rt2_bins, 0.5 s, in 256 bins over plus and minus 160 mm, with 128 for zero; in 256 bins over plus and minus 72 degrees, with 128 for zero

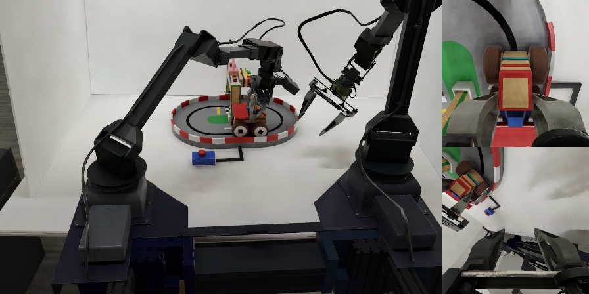R 261 -207 143, -17 60 -78, -58 -70 -41, 66. L 412 -57 87, 1 24 -97, -100 1 0, 31. Camera -723 124 713, 84 -6 -55, -7 -100 0

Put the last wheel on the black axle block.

0 128 128 128 128 128 128 1 127 128 124 128 128 128 255
